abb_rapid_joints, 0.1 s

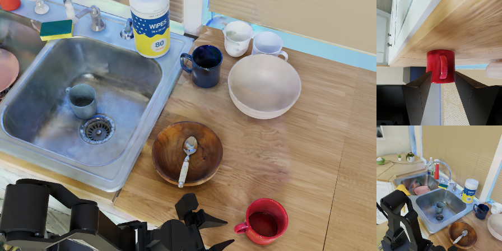R joints -65 105 22 57 -13 174, 199 -339 62, 57 -70 -42, 78 63 1, 36. Camera -33 -339 898, 47 18 -86, 36 -93 0
MoveAbsJ [-65.3,104.7,22.2,56.7,-13.1,174.3], vmax, fine, tool0;
g_MoveTo 36.0;

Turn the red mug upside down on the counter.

MoveAbsJ [-62.8,108.5,25.3,57.7,-9.1,176.3], vmax, fine, tool0;
g_MoveTo 29.9;
